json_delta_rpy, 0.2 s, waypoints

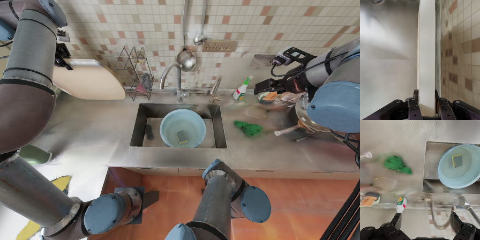R 376 -347 615, 47 2 -88, 1 100 2, 88. L 678 581 537, 10 -1 -100, 99 -7 10, 28. Camera 67 2 966, 49 -2 -87, -4 -100 0

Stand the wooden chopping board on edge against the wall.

{"left": {"position": {"x": -1.0, "y": -0.9, "z": -15.0}, "rotation": {"roll": 0.0, "pitch": -0.4, "yaw": 0.1}, "grip": 0.48}}
